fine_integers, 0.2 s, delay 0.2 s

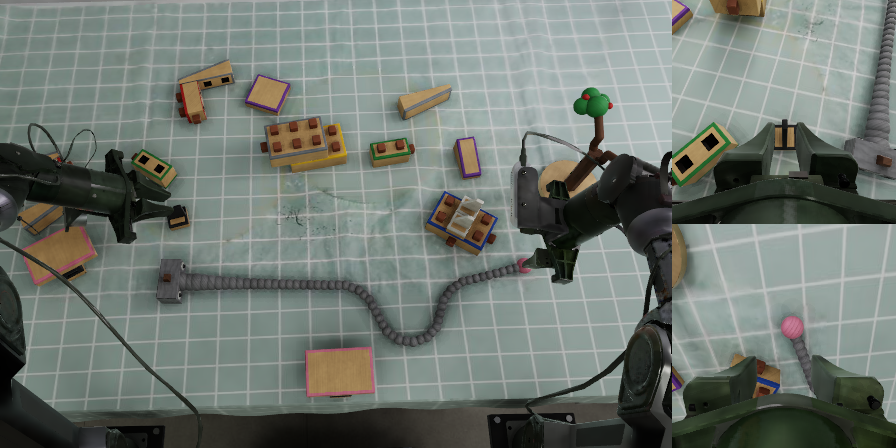R 278 -308 74, 3 23 -97, -99 11 -1, 47. L 367 244 71, 16 -63 -76, -97 -24 0, 20. Camera 3 -12 856, 38 -1 -93, -3 -100 0
27840,-30788,7429,-19656,22032,2222,4692,36689,24398,7057,20565,-16036,7519,1951

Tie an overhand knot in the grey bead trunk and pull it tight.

27324,-31729,6219,-20546,21831,1833,4720,36700,24369,7052,20567,-16022,7520,1934
